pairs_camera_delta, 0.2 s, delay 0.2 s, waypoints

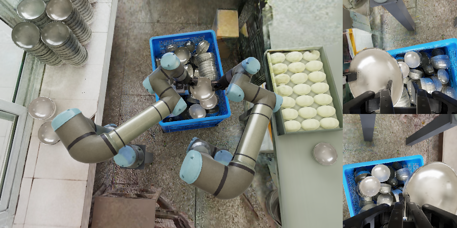R 248 -144 1122, -31 21 93, -95 -12 -30, 4. L 104 -155 1108, 36 23 90, -93 4 37, 36. Camera 1343, -2 -23 -97

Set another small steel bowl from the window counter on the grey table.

R: position x=+46 y=+8 z=+2 rotation rx=+0.1 ry=+0.0 rz=-0.1 grip=-4 | L: position x=-64 y=-12 z=-31 rotation rx=+0.1 ry=+0.2 rz=+0.1 grip=+1
